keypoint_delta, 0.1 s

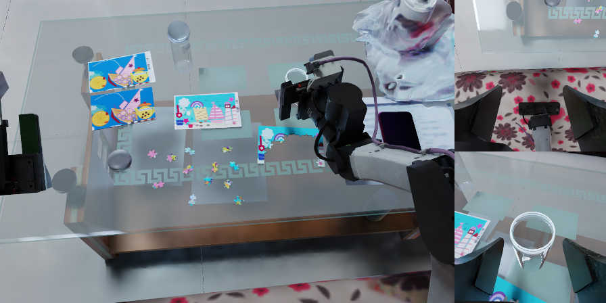R 151 705 561, -35 15 93, 94 -1 35, 85. L -312 510 237, -2 88 48, 100 -2 7, 87. Camera 794, -1 87 49, 100 1 0

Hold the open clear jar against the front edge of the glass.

R502500502511500501477500494
